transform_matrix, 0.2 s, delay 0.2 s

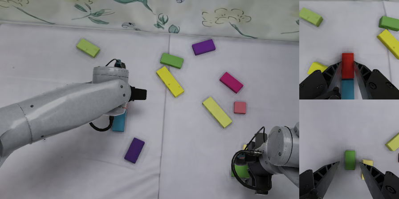R 313 -251 45, 0 18 -98, 100 -1 0, 50. L 492 80 17, 31 0 -95, 0 -100 0, 28. Camera 112 -24 1097, 33 2 -94, 8 -100 0
right matrix: 0.006 1.000 0.002 0.313 0.984 -0.006 0.176 -0.251 0.176 0.001 -0.984 0.045; gripper: 0.050
left matrix: 0.951 -0.001 0.308 0.492 -0.002 -1.000 0.002 0.080 0.308 -0.003 -0.951 0.017; gripper: 0.028

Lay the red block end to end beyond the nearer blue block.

right matrix: 0.005 1.000 0.001 0.313 0.984 -0.005 0.176 -0.251 0.176 0.000 -0.984 0.045
left matrix: 0.951 0.007 0.310 0.491 0.006 -1.000 0.005 0.081 0.310 -0.003 -0.951 0.017; gripper: 0.050
